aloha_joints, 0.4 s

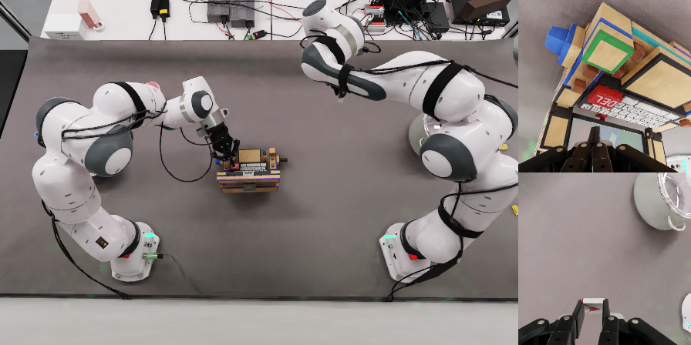R joints 38 19 -2 -90 -14 87 84, 485 -250 296, -13 -41 -90, -68 -63 38, 24. L joints -39 19 5 -126 -45 113 -38, 285 145 106, -62 -36 -70, 54 -84 -5, 0. Camera -154 26 1214, 34 1 -94, 1 -100 -1
[-0.678, 0.334, 0.081, -2.193, -0.789, 1.967, -0.662, 0.00, 0.659, 0.325, -0.027, -1.566, -0.249, 1.519, 1.466, 0.27]

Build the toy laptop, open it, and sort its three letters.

[-0.666, 0.336, 0.081, -2.185, -0.808, 1.968, -0.608, 0.00, 0.735, 0.273, 0.018, -1.639, -0.334, 1.595, 1.500, 0.00]
